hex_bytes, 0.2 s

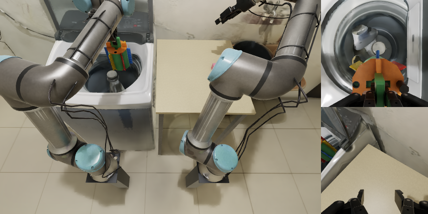R 325 493 836, -55 81 20, 70 31 65, 61. L -239 577 772, 0 100 0, 2 0 100, 16. Camera 1611, 1 85 52, 100 -2 0

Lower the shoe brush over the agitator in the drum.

8008008008008008004FD94F830901800800800FFF
